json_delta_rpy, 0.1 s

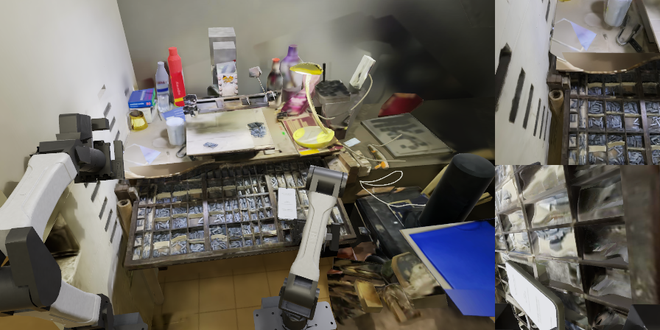R 388 -333 -115, 78 -12 -61, -59 15 -79, 34. L 340 234 227, 74 1 -67, 2 -100 1, 73. Camera -321 -75 776, 77 -9 -63, -12 -99 0

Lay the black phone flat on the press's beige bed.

{"right": {"position": {"x": 1.4, "y": 0.1, "z": -0.9}, "rotation": {"roll": -0.1, "pitch": -0.2, "yaw": 0.2}, "grip": 0.46}}
